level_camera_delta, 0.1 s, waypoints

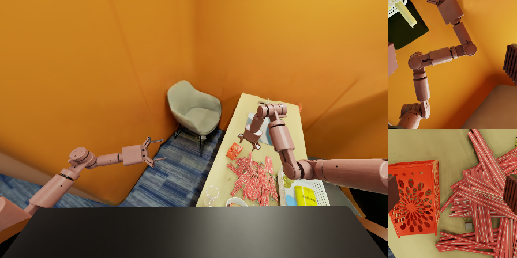R 344 673 475, 13 98 12, 67 0 -74, 79. L -143 510 347, 97 0 22, -19 -57 80, 81. Base. Camera 795, 0 73 69, 100 0 0

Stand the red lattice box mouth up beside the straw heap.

R500500500500500500502 L500499501500500500501 B500500506
